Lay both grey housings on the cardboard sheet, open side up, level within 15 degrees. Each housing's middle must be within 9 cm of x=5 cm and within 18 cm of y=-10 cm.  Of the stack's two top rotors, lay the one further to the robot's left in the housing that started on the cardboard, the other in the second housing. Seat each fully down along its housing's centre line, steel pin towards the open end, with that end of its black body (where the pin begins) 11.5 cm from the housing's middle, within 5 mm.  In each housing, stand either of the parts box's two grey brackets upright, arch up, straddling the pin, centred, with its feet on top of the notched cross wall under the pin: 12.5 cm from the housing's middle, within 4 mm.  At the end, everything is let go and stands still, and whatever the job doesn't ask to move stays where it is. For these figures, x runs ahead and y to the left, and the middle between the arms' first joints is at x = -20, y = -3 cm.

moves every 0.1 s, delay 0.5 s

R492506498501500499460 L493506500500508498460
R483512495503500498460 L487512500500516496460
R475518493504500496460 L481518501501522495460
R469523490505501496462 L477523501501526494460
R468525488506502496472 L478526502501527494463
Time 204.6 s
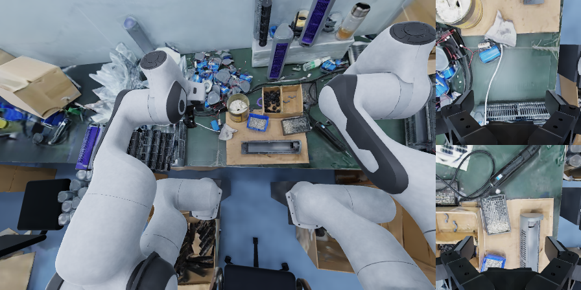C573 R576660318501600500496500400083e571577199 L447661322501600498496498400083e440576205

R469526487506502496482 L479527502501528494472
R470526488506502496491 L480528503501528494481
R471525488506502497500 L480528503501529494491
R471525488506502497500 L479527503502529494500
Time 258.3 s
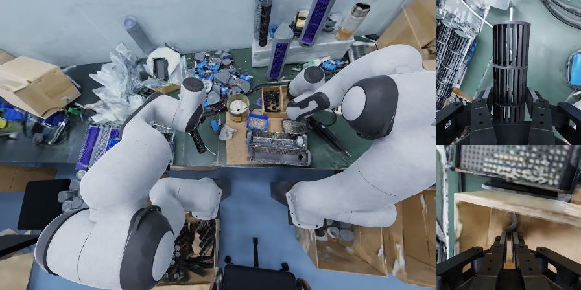C573 R563730376497596528512528405006e578587289 L437691320470595490582531549039e441569225

R500502497 L542496494501488496490
R500502497 L544496492501487496490
R500502497 L549497490502485495490
R500502497 L542497492502489496490
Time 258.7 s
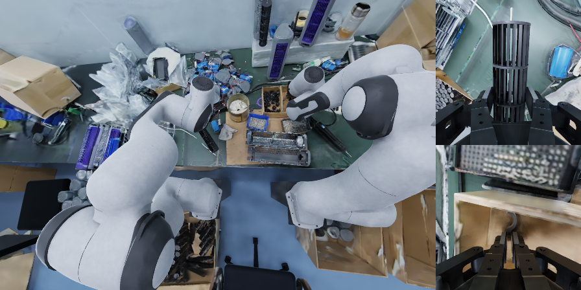C573 R563730376497596528512528405006e578587289 L449691318474596490575527560039e441569225

R500502497 L543498490502489496490
R500502497 L544500488503487495490
R500502497 L549502486503486495490
R500502497 L541501489503489495490
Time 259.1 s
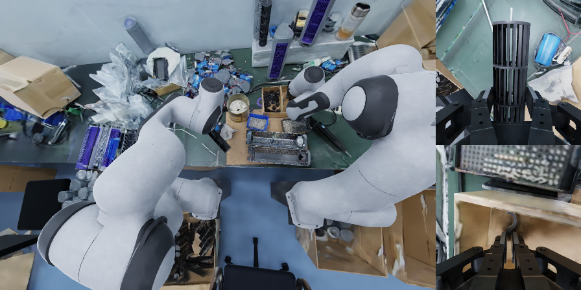C573 R563730376497596528512528405006e578587289 L459692316478597489568523570039e442569224

R500502497 L542503488504489495490
R500502497 L544504487505487494490
R500502497 L548506485505486494490
R500502497 L541504488504489495490
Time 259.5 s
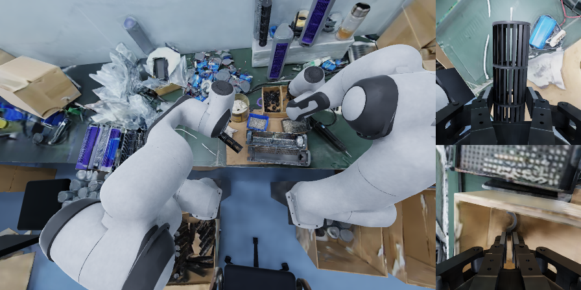C573 R563730376497596528512528405006e578587289 L471693311482598489557520580039e442570224

R500502497 L542504487504489495490e508501496
R500502497 L544505487505488494490e509501496
R500502497 L549506485505486494490
R500502497 L540505489504489495490
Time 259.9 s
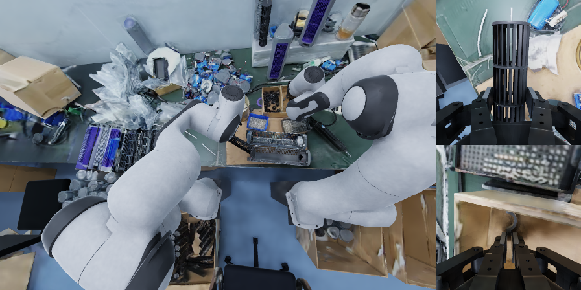C573 R563730376497596528512528405006e578587289 L482694307486599490546515588039e443570223

R500502497 L542506488504489495490
R500502497 L546507487504488494490
R500502497 L551509484504487493490e519501502
R500502497 L544508486502490494490e520501500
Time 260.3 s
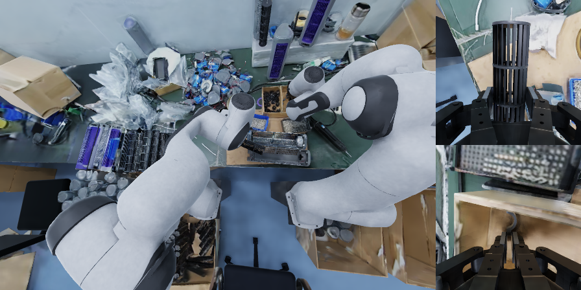C573 R563730376497596528512528405006e578587289 L493696302491599493534510593039e444570222

R500502497 L544510487502492495490
R500502497 L545510490501492496490
R500502497 L550511491501492495490
R500502497 L547510492500494495490e532502508
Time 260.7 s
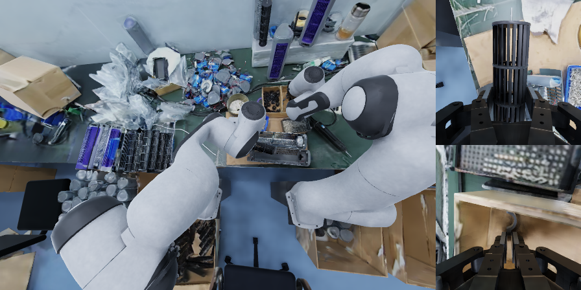C573 R563730376497596528512528405006e578587289 L503697298494600497523504597039e446570221

R500502497 L544511493499495496490
R500502497 L540510495498496496490
R500502497 L537508497498497496490
R500502497 L535507497498497496490e526504506
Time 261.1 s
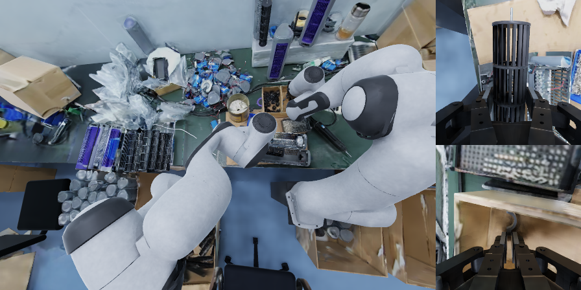C573 R563730376497596528512528405006e578587289 L513701292496600501515500599039e451571219

R500502497 L532505497498498496490e522504505
R500501497 L529504497498498496490
R500502497 L526502498498499496490
R500501497 L525502498498499496490e516505498
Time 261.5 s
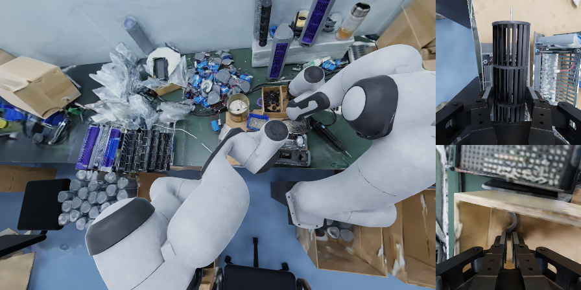C573 R563730376497596528512528405006e578587289 L520704290496600501513499599039e458572219

R500501497 L525502498498498495490e517507495
R500501497 L524502498499499496490
R500501497 L520499500500502497490
R500501497 L517498501500503497490
